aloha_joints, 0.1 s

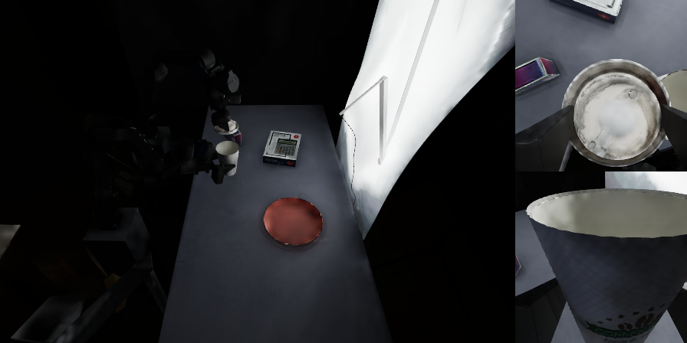R joints 30 104 32 56 0 0, 391 -26 93, 84 48 -27, 50 -87 -1, 69. L joints -30 118 125 -85 -9 -39, 384 57 204, 25 3 -97, 16 -99 1, 66. Camera 520 -871 849, -2 72 -69, 100 2 -1
[-0.530, 2.064, 2.186, -1.488, -0.157, -0.676, 0.76, 0.516, 1.817, 0.565, 0.980, -0.004, 0.007, 0.80]

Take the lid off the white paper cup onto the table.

[-0.529, 2.058, 2.181, -1.484, -0.167, -0.675, 0.74, 0.516, 1.791, 0.569, 0.956, -0.005, 0.008, 0.78]
